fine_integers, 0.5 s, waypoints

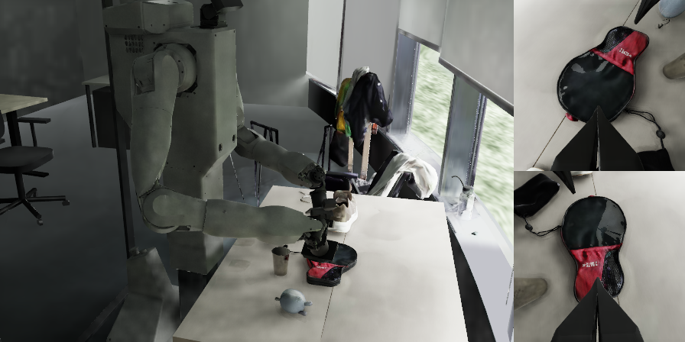R 524 -128 78, 4 62 -79, 100 -8 -1, 0. L 486 64 75, 34 -51 -79, -82 -57 2, 0. Base. Camera 826 -1558 910, -33 88 -34, 94 35 0
52438,-12790,7785,-19159,-17658,-6482,0,48591,6389,7510,24056,-12450,8097,0,0,0,0

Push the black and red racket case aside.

52764,-13349,6124,-19243,-17708,-6512,0,49092,6806,6210,24099,-12492,8269,0,-4,3,-2
